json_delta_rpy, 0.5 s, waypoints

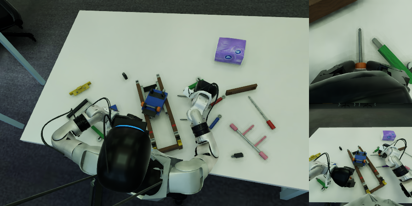R 374 -120 11, 3 49 -87, 100 -5 1, 18, tips -28 75 127, -28 100 122, -56 44 53. L 188 98 11, 25 -24 -94, -69 -73 0, 19, tips 22 70 121, 28 100 123, 53 40 49. Camera -98 -164 902, 42 21 -88, 20 -97 -14

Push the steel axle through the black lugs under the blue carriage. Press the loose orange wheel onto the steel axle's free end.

{"right": {"position": {"x": -1.0, "y": 3.7, "z": -1.0}, "rotation": {"roll": 0.7, "pitch": 0.5, "yaw": 0.5}, "grip": 0.00}, "left": {"position": {"x": 0.2, "y": 0.4, "z": 1.9}, "rotation": {"roll": 0.2, "pitch": 0.0, "yaw": 0.0}, "grip": 0.00, "thumb": {"thumb_x": 0.2, "thumb_y": -0.5, "thumb_z": 0.1}, "index": {"index_x": 0.2, "index_y": 0.6, "index_z": 0.1}}}
